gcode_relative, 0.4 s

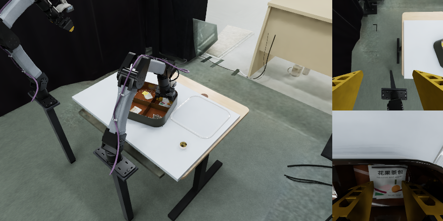R 442 -218 18, 18 1 -98, 34 -94 5, 51. L 268 359 327, 48 2 -88, 2 -100 -1, 93. Camera -313 -887 903, 54 48 -69, 67 -74 0

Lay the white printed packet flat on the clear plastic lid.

T1 G91 G1 X-0.9 Y2.1 Z-0.6 A1.6 B0.4 C0.3 S50.4
